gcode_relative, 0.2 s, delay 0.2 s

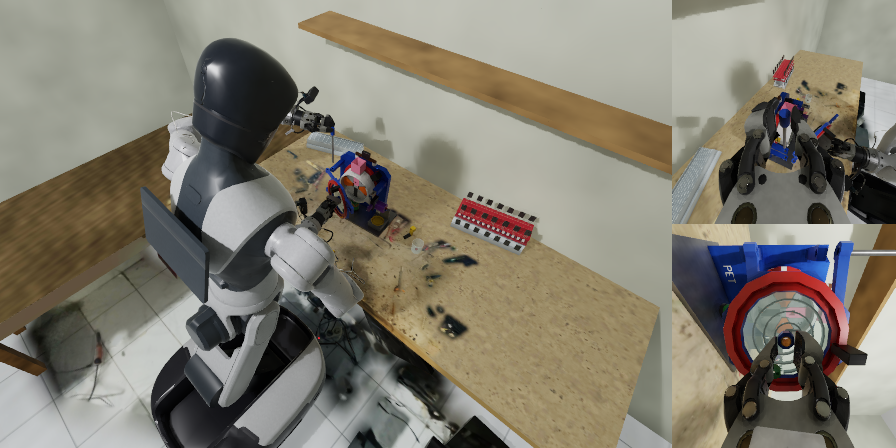R 429 43 169, 99 14 0, 0 1 100, 22. L 515 148 427, 47 -87 -16, -88 -47 0, 15. Camera -269 -590 1164, 47 43 -77, 67 -74 0

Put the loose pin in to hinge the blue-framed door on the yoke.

T1 G91 G1 X8.5 Y0.3 Z-0.7 A0.0 B0.0 C0.0 S0.0
T2 G91 G1 X0.0 Y0.0 Z0.0 A0.0 B0.0 C0.0 S0.0
